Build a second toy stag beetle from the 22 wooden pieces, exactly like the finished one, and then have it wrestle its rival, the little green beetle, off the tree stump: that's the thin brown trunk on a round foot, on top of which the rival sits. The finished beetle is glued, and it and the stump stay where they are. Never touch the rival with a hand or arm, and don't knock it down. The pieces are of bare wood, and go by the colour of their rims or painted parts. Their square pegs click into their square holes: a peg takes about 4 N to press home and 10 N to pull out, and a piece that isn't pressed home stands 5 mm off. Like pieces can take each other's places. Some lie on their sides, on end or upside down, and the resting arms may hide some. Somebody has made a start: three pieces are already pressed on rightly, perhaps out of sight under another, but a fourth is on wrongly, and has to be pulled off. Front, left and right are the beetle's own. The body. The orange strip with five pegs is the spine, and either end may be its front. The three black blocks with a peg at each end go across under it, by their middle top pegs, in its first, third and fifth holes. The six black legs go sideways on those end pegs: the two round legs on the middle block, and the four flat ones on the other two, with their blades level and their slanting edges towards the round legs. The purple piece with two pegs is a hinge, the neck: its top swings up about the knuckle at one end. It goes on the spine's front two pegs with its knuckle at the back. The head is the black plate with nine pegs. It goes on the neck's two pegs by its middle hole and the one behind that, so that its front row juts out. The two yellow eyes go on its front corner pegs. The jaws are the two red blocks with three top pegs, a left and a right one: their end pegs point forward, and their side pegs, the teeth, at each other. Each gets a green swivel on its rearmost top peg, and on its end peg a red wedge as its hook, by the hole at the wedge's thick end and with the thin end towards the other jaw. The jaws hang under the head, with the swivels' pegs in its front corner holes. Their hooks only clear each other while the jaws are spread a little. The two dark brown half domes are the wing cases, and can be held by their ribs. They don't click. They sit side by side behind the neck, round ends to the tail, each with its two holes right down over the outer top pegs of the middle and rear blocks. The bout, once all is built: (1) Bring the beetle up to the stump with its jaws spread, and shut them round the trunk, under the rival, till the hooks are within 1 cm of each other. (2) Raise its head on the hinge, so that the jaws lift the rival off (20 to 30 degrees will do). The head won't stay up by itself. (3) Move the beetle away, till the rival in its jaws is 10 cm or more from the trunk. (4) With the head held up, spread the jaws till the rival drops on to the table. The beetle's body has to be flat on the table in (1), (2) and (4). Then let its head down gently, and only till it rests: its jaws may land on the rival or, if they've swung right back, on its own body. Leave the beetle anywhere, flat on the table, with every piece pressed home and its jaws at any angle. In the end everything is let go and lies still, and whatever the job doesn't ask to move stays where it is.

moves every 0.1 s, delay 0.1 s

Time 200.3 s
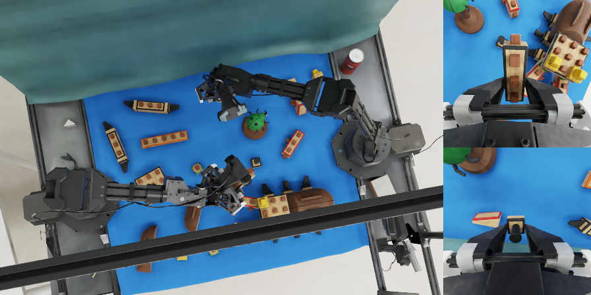C578 R495827361496600509406500465031 L507814284549584524556492417031

R505461431509501514490 L503480470515526492490
R508461435508501515490 L502482473513523492490
R512462436505501517490 L500486477511519494490
R514463436504500518490 L499489481509516495490
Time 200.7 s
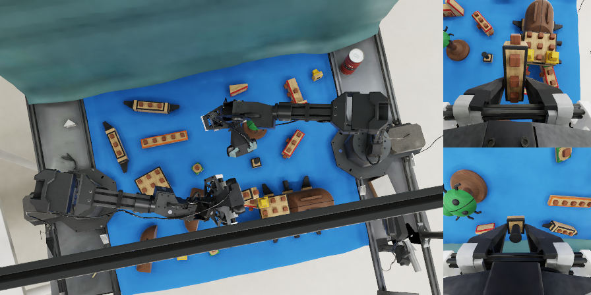C578 R498813336480596519406487468031 L508807274563575521527503404031

R518465436501500519490 L499493488506510497490
R520466436499499519490 L499497493502505498490
R524468438497498520490
R527469439495497520490
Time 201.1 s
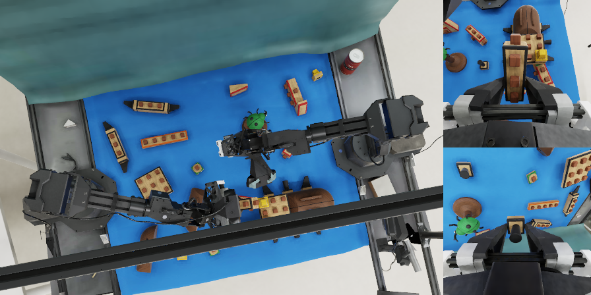C578 R505800314458589519412464470031 L508805270568572518517508402031

R533472440492496520490
R536473442489495520490
R539476445486494519490
R542479446484492517490
